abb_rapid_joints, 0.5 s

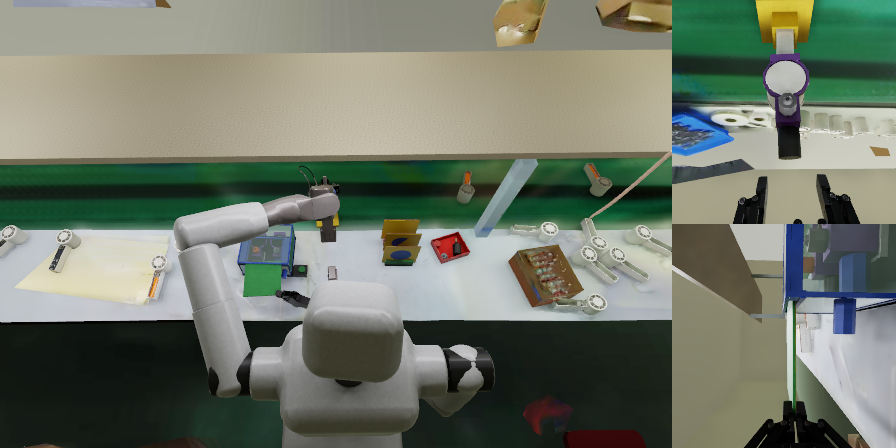R joints -4 9 -44 -91 87 23 8, 296 205 93, 33 94 0, 0 0 -100, 2. L joints -111 19 117 -87 29 -4 -58, 602 51 249, 71 3 -70, -6 100 -2, 46. Camera -139 25 1234, 52 -1 -85, -1 -100 0
T_ROB_R: MoveAbsJ [-3.6,8.8,-44.4,-91.3,86.8,23.4,7.8], vmax, fine, tool0;
T_ROB_R: g_MoveTo 2.3;
T_ROB_L: MoveAbsJ [-111.2,18.5,116.8,-87.5,29.2,-4.2,-58.3], vmax, fine, tool0;
T_ROB_L: g_MoveTo 46.2;

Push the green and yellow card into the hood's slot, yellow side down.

T_ROB_R: MoveAbsJ [-3.7,8.1,-46.5,-91.2,86.9,18.2,6.7], vmax, fine, tool0;
T_ROB_R: g_MoveTo 0.0;
T_ROB_L: g_MoveTo 46.4;
